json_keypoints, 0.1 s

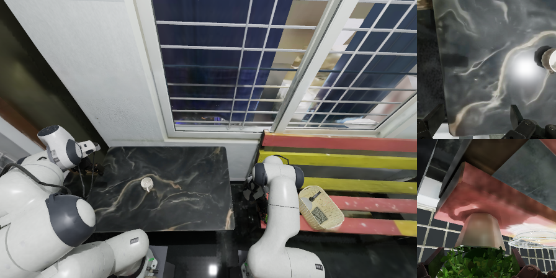R 293 -489 -210, -68 -45 -58, 57 -82 -2, 88. L 357 588 246, 0 -1 -100, 1 -100 1, 87. Camera -47 -20 1081, 64 0 -77, 4 -100 3
{"right": {"points": [373.9, -434.9, -140.3, 262.1, -445.2, -208.9, 323.5, -533.7, -211.1]}, "left": {"points": [356.5, 588.5, 365.7, 357.1, 533.9, 246.1, 356.0, 641.3, 245.3]}}

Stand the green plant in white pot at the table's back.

{"right": {"points": [372.6, -436.9, -149.4, 263.0, -450.2, -219.5, 322.7, -535.1, -219.9]}, "left": {"points": [356.8, 588.4, 365.8, 357.2, 533.8, 246.1, 356.2, 641.5, 245.5]}}
